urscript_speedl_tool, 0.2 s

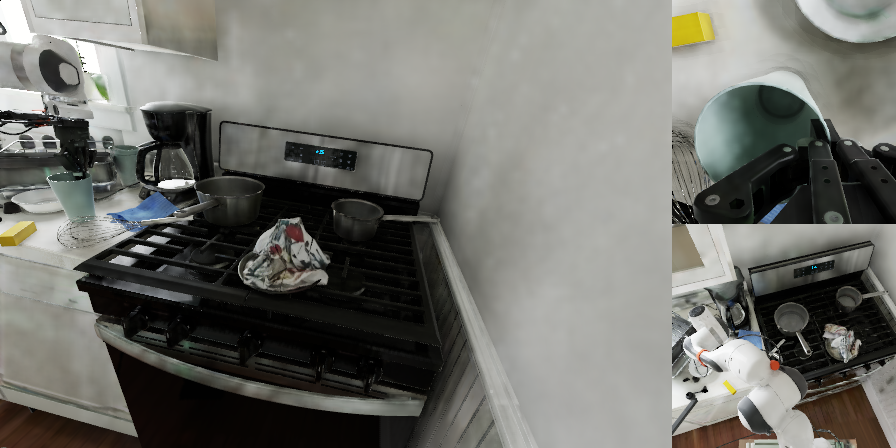R -697 306 755, 1 99 -11, -15 11 98, 4. Camera 412, 5 43 90, 99 -12 0

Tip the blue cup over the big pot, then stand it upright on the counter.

speedl(in_tool([0.005, 0.000, 0.000, 0.00, 0.00, 0.00]), a=5)
rq_move(254)
